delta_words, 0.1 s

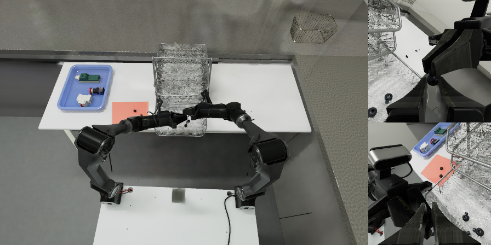R 11 779 485, -88 40 26, 45 52 73, 6. L 3 804 467, 94 21 27, 34 -56 -75, 14. Camera 978, 0 88 48, 100 0 0

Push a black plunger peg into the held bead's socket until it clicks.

R right 3 near 4 tipaway 3 cw 3 tipleft 4 close 5 L left 1 up 2 away 1 tipright 1 close 14
